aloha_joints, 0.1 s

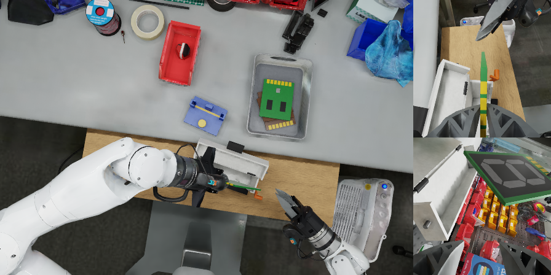R joints -5 17 -37 -116 -60 -12 -51, 340 -201 106, 62 79 2, -27 19 94, 27. L joints -27 -42 14 -104 -71 35 -56, 355 -37 184, -7 -66 -75, -99 11 0, 4. Camera 419 25 1004, 6 1 -100, 15 -99 0
[-0.472, -0.738, 0.246, -1.809, -1.246, 0.603, -0.971, 0.06, -0.096, 0.298, -0.647, -2.027, -1.042, -0.217, -0.884, 0.35]

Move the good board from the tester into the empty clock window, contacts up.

[-0.608, -1.104, 0.251, -1.668, -1.167, 0.855, -1.066, 0.00, -0.156, 0.443, -0.553, -2.146, -0.830, -0.432, -0.604, 0.36]
